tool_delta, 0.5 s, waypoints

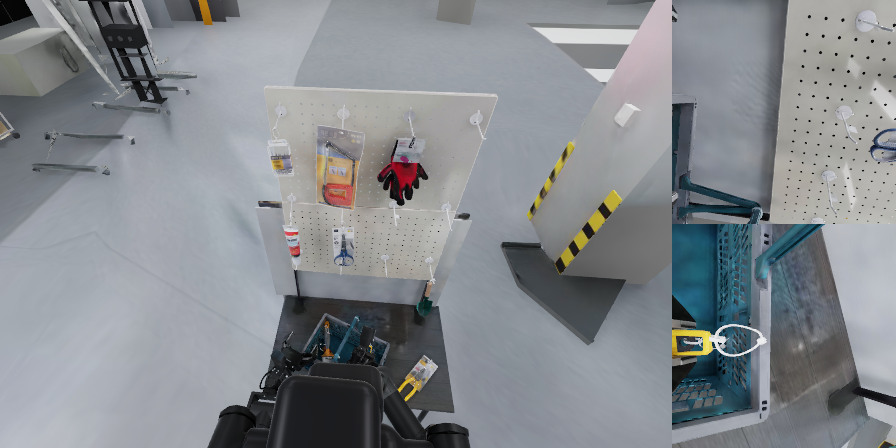R 128 1274 530, 30 80 52, 89 -4 -45, 20. L -111 1204 570, 50 -3 86, 86 -12 -50, 107. Camera 1406, 0 71 70, 100 0 0

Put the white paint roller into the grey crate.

R483494521495486502480
